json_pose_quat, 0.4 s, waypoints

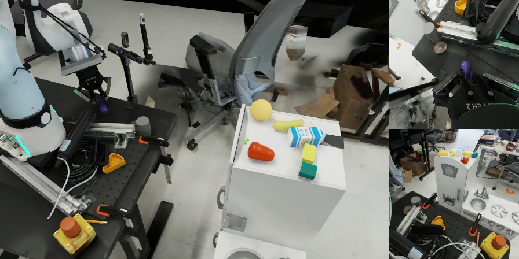R 75 225 32, 42 -25 -87, -76 -62 -18, 23. Camera 665 -429 744, -24 66 -72, 94 34 0
{"arm": {"position": [0.075, 0.225, 0.032], "rotation": [0.020, 0.864, -0.437, 0.250], "gripper": 0.023}}

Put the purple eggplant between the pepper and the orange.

{"arm": {"position": [0.078, 0.178, 0.148], "rotation": [0.044, 0.713, -0.617, 0.331], "gripper": 0.000}}
